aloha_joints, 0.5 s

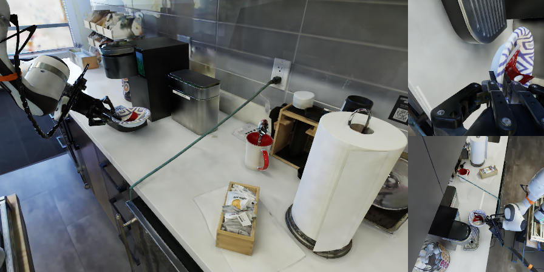R joints 14 6 23 -141 -96 142 -135, 488 268 95, 74 -15 -66, 63 -18 75, 14. Camera 248 -577 540, 53 66 -54, 78 -62 1
[0.251, 0.107, 0.405, -2.456, -1.684, 2.487, -2.349, 0.16]

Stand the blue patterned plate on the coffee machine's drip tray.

[0.291, 0.204, 0.439, -2.335, -1.768, 2.546, -2.439, 0.16]
